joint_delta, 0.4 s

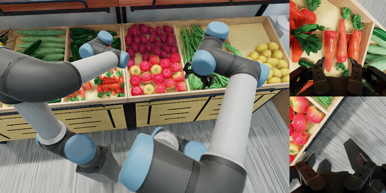R joints -204 -116 117 -89 -91 17, 323 -251 894, -4 0 -100, -66 -75 2, 85. L joints -198 -82 114 -103 -64 125, 469 346 737, -15 51 -85, -49 71 51, 47. Camera -171 -18 1539, 53 1 -85, 5 -100 2

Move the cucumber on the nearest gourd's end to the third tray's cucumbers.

L507487499507500493499
